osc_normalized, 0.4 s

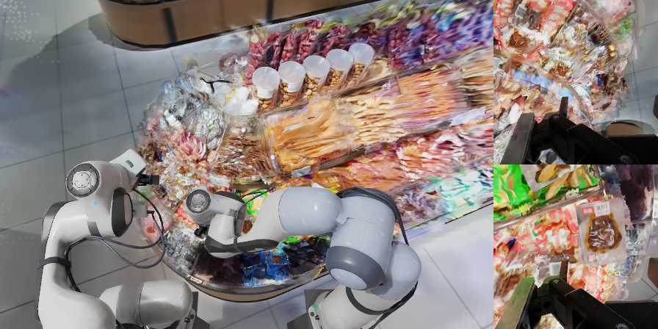R 303 161 1053, 20 2 -98, -88 44 -17, 82. L 353 361 1298, 49 1 -87, 0 100 1, 88. Camera -111 35 2120, 53 -2 -85, -2 -100 1

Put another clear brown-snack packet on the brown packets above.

[0.005, -0.002, -0.241, -0.025, 0.006, 0.127, -0.86, 0.000, 0.000, 0.000, 0.000, 0.000, 0.000, -1.00]
